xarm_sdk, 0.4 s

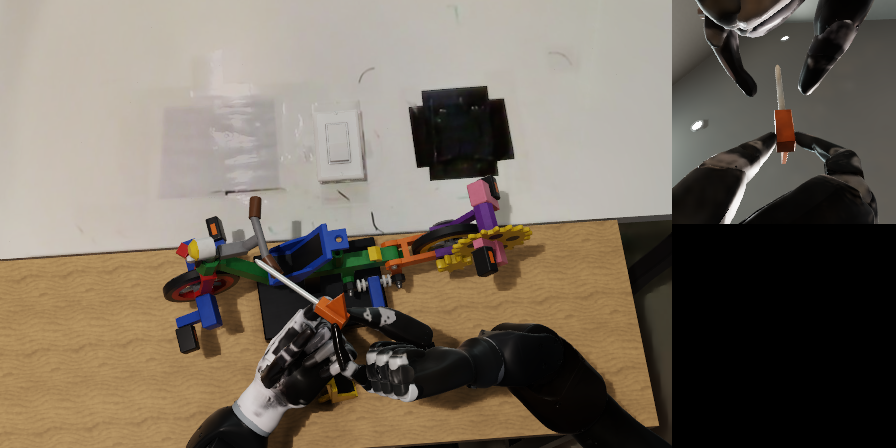R 347 -13 291, 65 68 34, -76 58 28, 14, tips 14 92 167, 13 125 187, 6 91 124, -8 97 116, -31 110 118. L 357 8 262, 9 -33 94, 73 -62 -28, 30, tips -12 95 163, -12 148 170, -3 110 116, 11 112 111, 35 114 109. Camera 139 15 1118, 35 -4 -94, -12 -99 0
right.set_servo_cartesian([346.9, -12.6, 291.3, 38.6, 63.8, 88.3])
right.set_gripper_position(118)
right.move_thumb(14.2, 92.3, 167.1)
right.move_index(13.5, 125.0, 187.3)
right.move_middle(6.2, 91.4, 123.9)
right.move_ring(-8.5, 96.9, 116.3)
right.move_little(-30.5, 110.3, 118.3)
left.set_servo_cartesian([356.9, 8.3, 262.0, -16.7, 10.6, -133.6])
left.set_gripper_position(268)
left.move_thumb(-12.0, 95.3, 163.2)
left.move_index(-12.2, 148.2, 169.9)
left.move_middle(-3.3, 110.4, 115.7)
left.move_ring(10.9, 112.1, 111.1)
left.move_little(34.5, 113.6, 109.3)

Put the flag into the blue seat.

right.set_servo_cartesian([347.0, -12.6, 291.5, 38.6, 63.8, 88.2])
right.set_gripper_position(0)
right.move_thumb(14.4, 91.6, 167.5)
right.move_index(13.4, 124.5, 187.2)
left.set_servo_cartesian([361.3, 0.6, 290.6, -16.3, 11.3, -133.8])
left.set_gripper_position(288)
left.move_thumb(-11.9, 96.1, 163.0)
